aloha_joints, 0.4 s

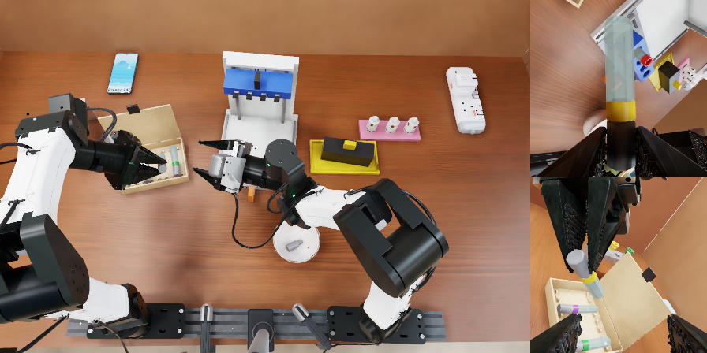R joints 39 105 43 57 -35 -34, 308 113 202, 29 96 -5, 82 -22 53, 50. L joints 14 90 68 -67 45 -36, 295 209 185, 21 -67 -71, 70 -41 59, 16. Camera -44 -21 886, 41 1 -91, 1 -100 0
[0.250, 1.571, 1.188, -1.165, 0.784, -0.626, 0.18, 0.687, 1.824, 0.756, 1.001, -0.609, -0.596, 0.57]

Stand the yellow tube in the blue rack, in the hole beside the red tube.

[0.314, 1.536, 1.162, -1.235, 1.084, -0.727, 0.00, 0.721, 1.923, 0.812, 1.079, -0.662, -0.696, 0.57]
